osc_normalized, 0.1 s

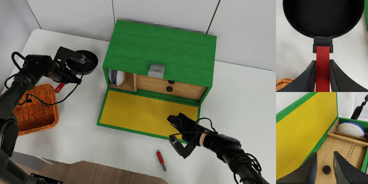R 308 -116 152, 42 75 -52, 18 49 85, 24. L 410 312 145, 32 -4 -95, -20 -98 -3, 18. Camera 12 -48 990, 42 8 -91, 20 -98 0

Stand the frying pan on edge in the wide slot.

[0.009, -0.011, -0.014, -0.033, -0.047, 0.038, 0.53, -0.083, -0.023, 0.035, 0.031, 0.037, -0.007, 1.00]
